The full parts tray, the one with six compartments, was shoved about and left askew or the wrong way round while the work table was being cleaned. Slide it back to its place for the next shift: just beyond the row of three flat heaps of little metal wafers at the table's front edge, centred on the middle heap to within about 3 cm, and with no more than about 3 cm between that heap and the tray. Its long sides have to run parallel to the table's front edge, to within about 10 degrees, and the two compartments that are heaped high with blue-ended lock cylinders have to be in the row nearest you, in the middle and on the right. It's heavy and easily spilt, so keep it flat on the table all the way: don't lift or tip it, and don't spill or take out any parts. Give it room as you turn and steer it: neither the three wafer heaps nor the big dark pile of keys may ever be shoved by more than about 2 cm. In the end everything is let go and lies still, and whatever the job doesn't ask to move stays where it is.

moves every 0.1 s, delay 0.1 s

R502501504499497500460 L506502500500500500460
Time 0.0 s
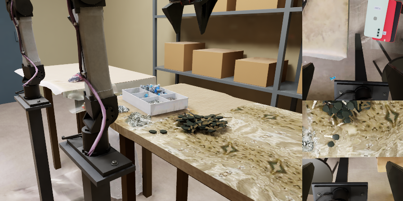C516 R527503425535589530563501423087 L419503559534589530566500425087

R505501508498494500460 L512504500500501500460
R512503520496485501470 L528510500500501500470
R517503532495477500491 L541515499500501500491
R521507548494466499495 L554523492499501501495
R521512558494459499500 L561529486499500501500
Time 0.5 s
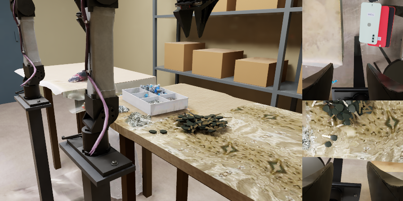C516 R532506431527592529574500432040 L429506558536589528561500421040

R518520564495455499500 L562534477500499500500
R515526566495454499500 L559537472500497500500
R508531563496455499500 L552539466500497500500
R504534563498456499500 L549541463501496500500
R499539560500459499500 L543544458501496499500
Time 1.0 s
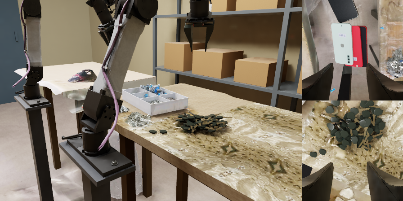C516 R538521458505596528599499486040 L458523543539589525554500416040

R497542559501460499500 L539546456501497499500
R493544556502462499500 L532547454501497499500
R490547555502463500500 L529548452501497498500
R488543548502467500500 L521544456501496498500
R487540541502471501500 L515539462501496498500
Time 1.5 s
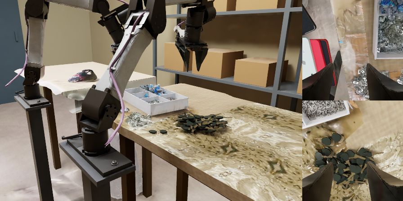C516 R536540477492596525596501529040 L472542523542588524550500413040

R491526531503478500500 L509526476501495498500
R493516523504484500500 L506517485501495499500
R497505517504490500500 L504508495501495499500
R497500512504494500500 L504504499502496499500
R497500510503496500500 L503502501502497499500
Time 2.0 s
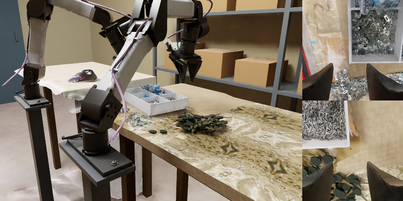C516 R534550484486596523587502549040 L475551514542587524551500414040

R496499508503497501500 L503502501501497499500
R496499508503497501500 L503502502501498499500
R496499508502498501500 L503502502
R497499507 L501501501
R499499506
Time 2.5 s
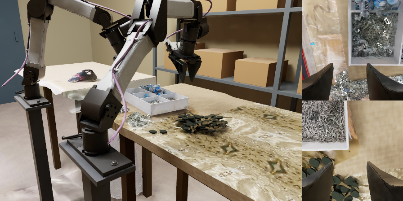C516 R533550486485596524586501551040 L476551514542587526552500415040

R499499502
hold
hold
hold
R497508501 L503509501
R492518503498501502500 L505518503498501501500
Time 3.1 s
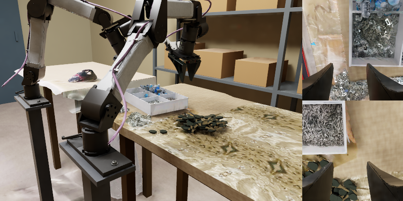C516 R533550487485596525586500551040 L477551514543586527553500415040

R489528502497501503500 L506531505498501503500
R489531503498502502500 L506538505497501503500
R491535500498502502500 L505535505497502503500
R492532498498503502500 L502528505498502503500
R494519497499503501500 L501515504
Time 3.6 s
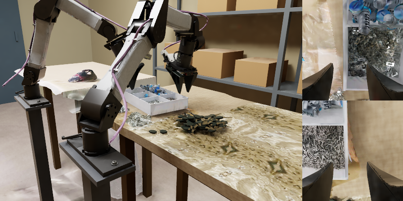C516 R531565490483596523585503552040 L480565515541587526553500415040

R495510497 L500506502
R496503497 L500500502
R497499497 L500500502
R497498497
R497497497 L500499502
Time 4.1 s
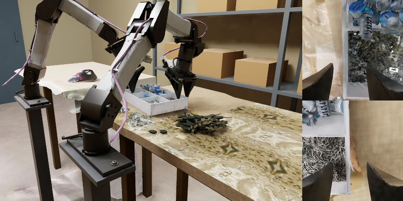C516 R530568490482596522585504552040 L480567515541588526553501415040

R497497497
R497497497
R497497497
R498497498
R499497499
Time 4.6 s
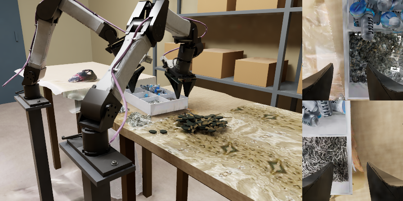C516 R530568489482596523586504550040 L479567515541588524551500414040

R500497499
R500497500
R500497500
R501497500
R501497500
R501497500
R501497501
R501497501
R501498500
R501498500
R501498500
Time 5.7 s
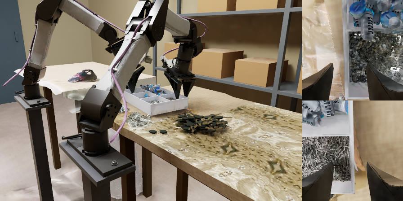C516 R529568489482596523586504550040 L479567515541588524551500414040

hold
hold
hold
R501500500500500500460 L501499500500500499460
R501500500500500500460 L501499500500500499460
R501500500500499500483 L501499500500500499483
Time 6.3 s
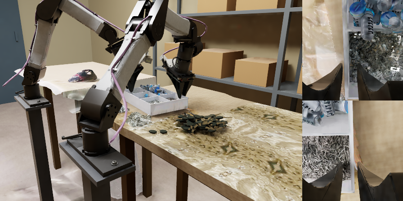C516 R529567489483596523586503550010 L479567516541588524552500414010

L502499498
L502499498
L502499498
R502498503501500500498 L505495504501499498498
R505496506503500499498 L508490510503498497498
R509494511504502499498 L514486520505499496498
R514492517505503498498 L520482531506500495498
R518492521505508499498 L528481543507505495498
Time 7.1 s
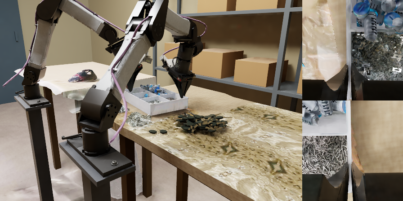C516 R530567490483596523586503551003 L480567517540588524552500414003

R520493522504512499498 L535481551508509496498
R513494510502520501498 L541480554509517495498
R506495498500526502498 L545479554509523495498
R495497488500531504498 L548479546509529493498
R487498481500534505498 L550478540508532492499
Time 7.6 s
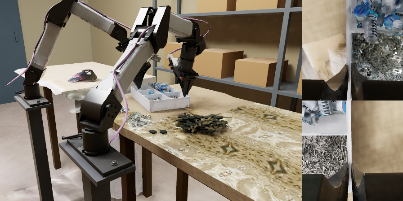C516 R534567494488596527594503533003 L490567530544588516535500406003

R480499479500535506498 L551478531508534491498
R477499481501535507498 L553478527507535490498
R472499483501535507498 L553477520506536489498
R467500484501535508498 L553477513505537487498
R466500488501530507498 L546479505504532488498
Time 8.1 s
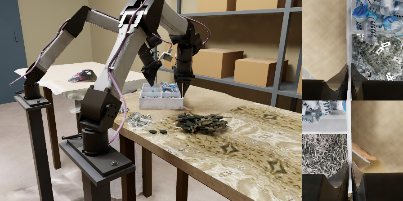C516 R529567487501594533599503488003 L506566539549587494489500401003

R466500491502525507498 L540480499503528488498
R472500496502516506498 L530480498502519490498
R477500500503509506498 L523482498501513491498
R482500503503504505498 L517482499501508492498
R484500504503502505498 L515483499501505492498
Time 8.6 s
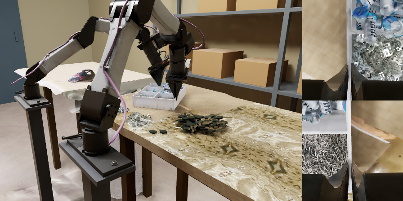C516 R524567484507594532595504468003 L513566540549586484469500405003

R492500503502502503538 L508493498500503496538
R499501502502502501537 L502502498499502499538
R502501501501501500525 L498500498499501501525
R506503498 L496497498
R507503498 L491486498
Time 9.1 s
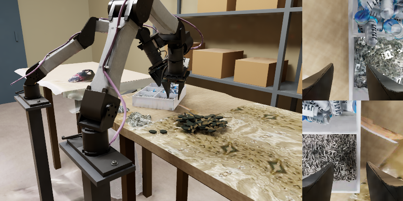C516 R522567485505594534594507467039 L513566540550585484468501405039

R507503497 L488474499
R507503497 L484458501
R507503497 L482443503500501496500
R505503498 L488447498499496497500
R504503497 L491460490497492499500
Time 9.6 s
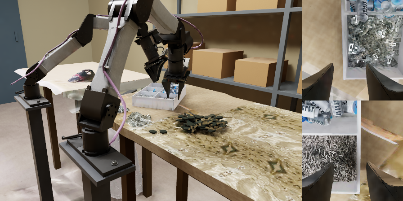C516 R522566485505594535594507467039 L507556540547587483468499405039

R503503497 L490475473492481506500
R502503498 L485480460489471512500
R502502498 L484476449489462514500
R502502499 L487472446490457513500
R501502499 L485472450492451512500
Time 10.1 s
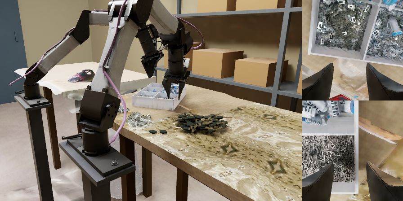C516 R522567485506594534594506467039 L501554528536592485495486401039

R501502499 L485474455495448511500
L483478458497446510500
L482484459499445509500
L479492462500444508500
L479497464502443507500
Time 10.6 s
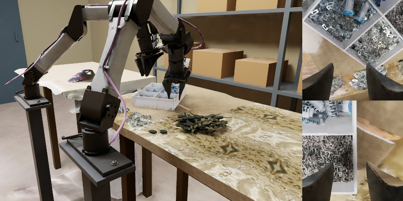C516 R523567485506594534594506467039 L494549505524597498557485419039

L480501469504444505500
L482502474506445502500
L485500484507454500500
L489497492507463498500
L494494500505476498500
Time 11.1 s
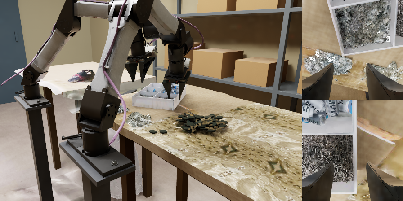C516 R523567485506594534594506467039 L488552493515598512590492458039

L495493504504485498500
L496494505504491499500
L494494504504495500500
L495493504504496500500
L494493504503497500500
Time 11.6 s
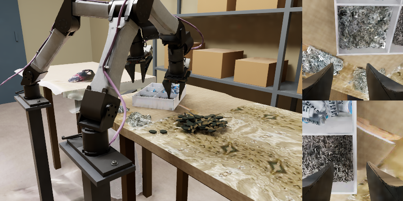C516 R523567485506594534594506467039 L488552493514598517596491472039

L497493502502498499500
L498495501
L498499500
L498502500
L498503500
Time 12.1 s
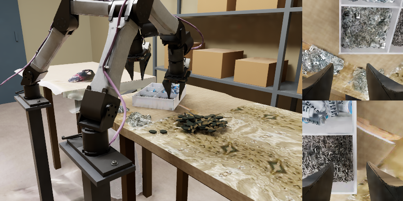C516 R523567485506594534594506467039 L488549494515597519596491474039

L499503500
L499502499
hold
hold
R503501498 L498510503500503500500
R506501496 L495520506500505500500
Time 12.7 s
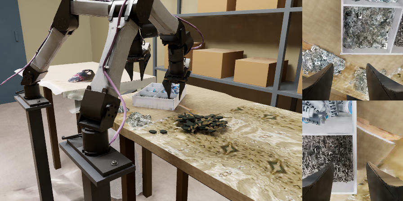C516 R523567485506594534594506467039 L487550494514597520596492474039

R505501497 L496530508500505500500
R502501498 L498534507500505500500
L501530507500504500500
L501525508
L503514507
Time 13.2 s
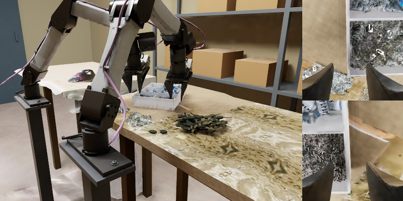C516 R525567484507594534594505466039 L485563494515597519595492469039

L502508506
L503504504
L502504504
L503504504
L501504504
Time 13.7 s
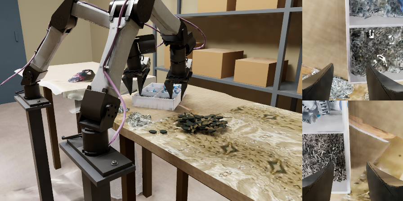C516 R525567484507594534594505466039 L486565496515597520595492468039

L501504502
L500504500
L500504498
L500504498
L500504498
L500503499
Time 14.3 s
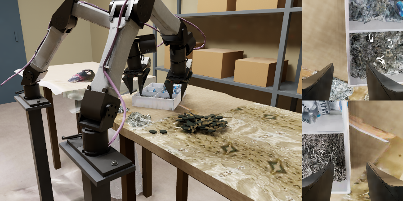C516 R525567484507594534594505466039 L486565496516597519594491468039

L500503499
L500503500
hold
hold
hold
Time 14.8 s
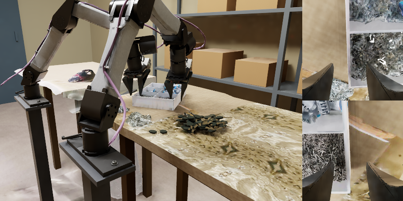C516 R525567484507594534594505466039 L486566496515597519594492468039

hold
R500500501500499500461 L500500500500500500461
R500500501500499500461 L500500500500500500461
R500500501500499500483 L500500500500500500482
hold
R502500500
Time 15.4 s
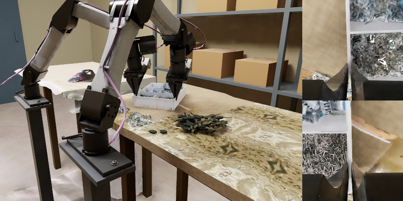C516 R524567484506594534594506468003 L486566496515597519594492468003

hold
R500501496498501500498 L502498508502499499498
R497502493497501501498 L503496516505497498498
R492503488495506502498 L501494525508501498498
R487504484493511503498 L499493535512505498498
R478504482491520504498 L495492543515513498498
R469504480490528506498 L490491551518521498498
R459504480490533510498 L491490555520526497498
R453505480490536512498 L492489555520529497497
R449504483492537514498 L495488553520530496497
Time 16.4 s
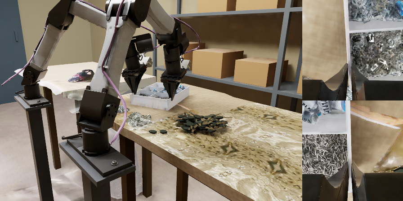C516 R519567482512595527587503450003 L484566502522596518587490451004

R500500500500500500498 L500500500500500500498
R500500500500500500497 L500500500500500500498
R502500499 L504499495499494499498
L502499497499496499498
L501499497499496499498
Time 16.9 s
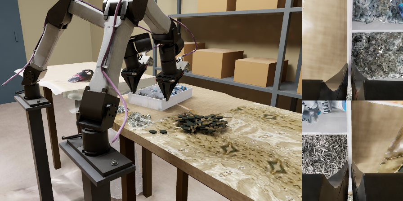C516 R516567481513597522580503441003 L483566505524595518581491443003

R494501497499499502498 L504496508501496497498
R489503494497499503498 L506493518503497496498
R481504491496504506498 L505491525507501495498
R476505488494510508498 L505488534512504494498
R464504488494518511498 L504488539514512493498
R453504487493527514498 L503487545517520493498
R444503490495532516498 L505486548517526492498
R438503494497534517498 L507486548517529491498
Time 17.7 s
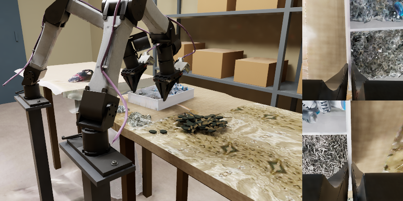C516 R512567480514597518571503430003 L484566509532594516570488430004

R434502499499536517498 L511486547515531492497
R432501503501536517498 L513487544514532492497
R431500510503536517498 L516487541512533492497
R431499514504535516498 L519487537511534492498
R432498519505535515498 L521488534510536492498
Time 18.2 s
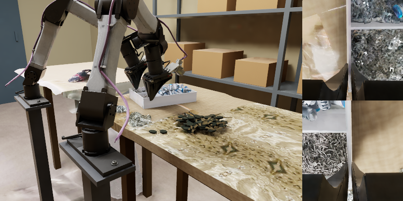C516 R500568483517597514537507407004 L486565521543590508538490408003

R434497524506535514498 L524488531508537492498
R500500500500500500497 L500500500500500500498
R500500500500500500497 L500500500500500500498
R500500496498496501497 L497500497500494500498
R499500496 L498500498499495500498
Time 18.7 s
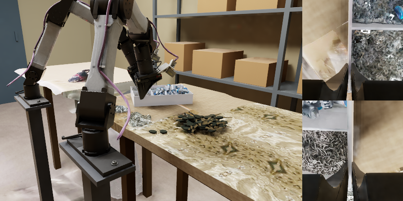C516 R492568487519597514518510402004 L487565527545589503519493402003

R500500497 L498500497499496500498
R500500497499499499537 L498500497499496500537
R500500497499499499537 L498500497499496500537
R500500496498499500524 L498500497500496500525
R500500496 L499498499
R501499499 L500497499
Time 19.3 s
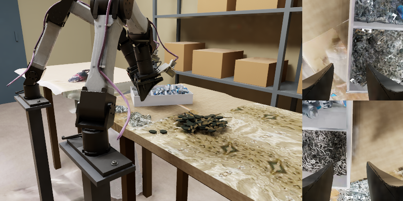C516 R492568486519597513520509402040 L486566527544590504523492403039

R501498501 L501495499
R501498501 L501495499
R498494502 L501495500
R496491502 L501495500
R496479504 L501495500
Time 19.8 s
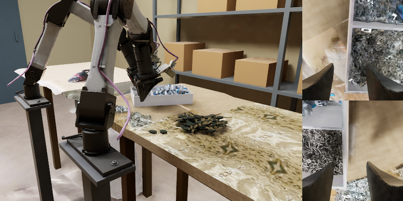C516 R492568485518598511520507402040 L486566527544590505524493403039

R496466506503501499500 L500496500
R496453510505501498500 L501496500
R495445512507501498500 L500496500
R501453516509497498500 L500497500
R508464518511492499500 L500498500
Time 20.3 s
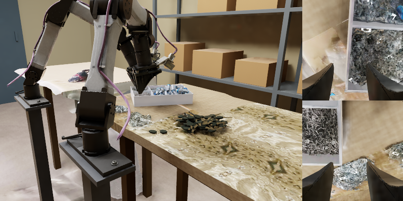C516 R490559484517598506520503402040 L486566527545589505524493403039

R521471520512480501500
R531473522512468503500
R543476528515459501500
R545484531515453500500
R541493531515449497500
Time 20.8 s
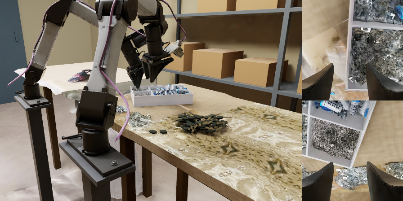C516 R502550492512596524546516413040 L486565527545589505524493403039

R540495535517448494500
R538495539519448490500
R538495542520449488500
R536497544521451485500
R536500546522452482500
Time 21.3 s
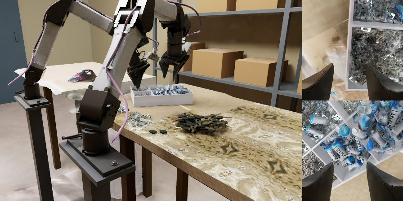C516 R521551505501589546588521457040 L486565527545589505524493403039

R533501545521455480500
R530501544521457479500
R522499535518466482500
R515496527515474486500
R507492517510483492500
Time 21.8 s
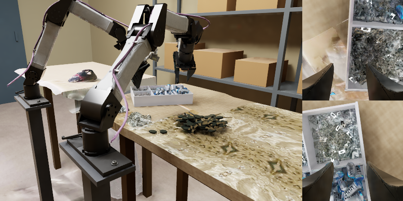C516 R534556519494578563600503506040 L486565527545589505524493403039

R503489512508489496500
R502488509506494498500
R501490507505496500500
R501491506505497500500
R500493505504498501500
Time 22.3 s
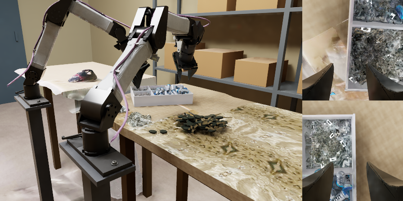C516 R536555522492575566598496517040 L486565527545589505524493403039

R500494504503498501500
R500495503
R500497502
hold
hold
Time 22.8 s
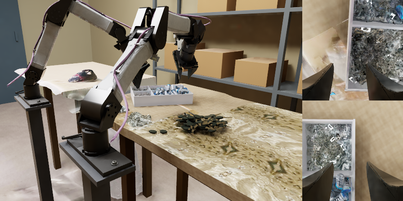C516 R536554523490573568598496519040 L486565527545589505524493403039

hold
hold
R502506504501501500500 L504501501500504500500
R505513507502502500500 L507501502500507499500
R503522510 L507501502500507499500
R500532508498502503500 L507501501499505499500
